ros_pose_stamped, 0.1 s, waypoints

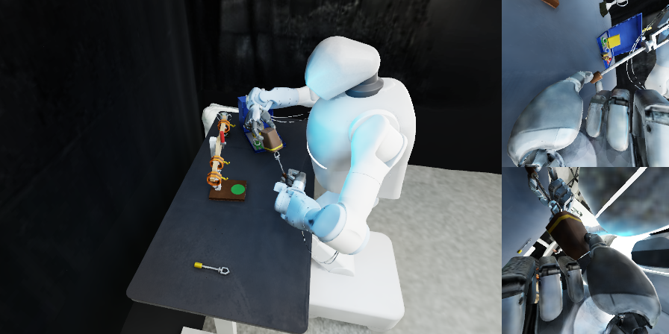R 332 -62 254, -61 68 -41, -78 -60 17, 46, tips -58 -66 200, -55 -121 201, -27 -76 98, -7 -80 92, 11 -87 83. L 242 1 77, 56 -80 -22, -74 -60 29, 13, tips -44 85 193, -44 108 194, -22 76 100, -3 78 94, 16 85 83. Camera 309 932 973, 7 -74 -67, -100 -10 0
right_pose: {position: {x: 0.3319, y: -0.0616, z: 0.2538}, orientation: {x: -0.732, y: 0.411, z: 0.514, w: 0.175}}
right_gripper: {position: 0.0458}
right_thumb: {thumb_x: -0.0577, thumb_y: -0.0655, thumb_z: 0.1999}
right_index: {index_x: -0.0552, index_y: -0.1213, index_z: 0.2008}
right_middle: {middle_x: -0.0274, middle_y: -0.0758, middle_z: 0.0983}
right_ring: {ring_x: -0.0070, ring_y: -0.0797, ring_z: 0.0924}
right_little: {little_x: 0.0106, little_y: -0.0874, little_z: 0.0834}
left_pose: {position: {x: 0.2421, y: 0.0012, z: 0.0770}, orientation: {x: 0.740, y: -0.252, z: 0.503, w: 0.369}}
left_gripper: {position: 0.0129}
left_thumb: {thumb_x: -0.0436, thumb_y: 0.0855, thumb_z: 0.1931}
left_index: {index_x: -0.0442, index_y: 0.1077, index_z: 0.1937}
left_middle: {middle_x: -0.0221, middle_y: 0.0760, middle_z: 0.0998}
left_ring: {ring_x: -0.0027, ring_y: 0.0778, ring_z: 0.0944}
left_little: {little_x: 0.0157, little_y: 0.0847, little_z: 0.0835}

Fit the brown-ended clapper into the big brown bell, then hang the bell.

right_pose: {position: {x: 0.3317, y: -0.0613, z: 0.2540}, orientation: {x: -0.732, y: 0.411, z: 0.515, w: 0.175}}
right_gripper: {position: 0.0000}
right_index: {index_x: -0.0551, index_y: -0.1212, index_z: 0.2008}
left_pose: {position: {x: 0.2513, y: 0.0009, z: 0.0934}, orientation: {x: 0.746, y: -0.253, z: 0.496, w: 0.366}}
left_gripper: {position: 0.0000}
left_thumb: {thumb_x: -0.0438, thumb_y: 0.0850, thumb_z: 0.1933}
left_index: {index_x: -0.0443, index_y: 0.1078, index_z: 0.1938}
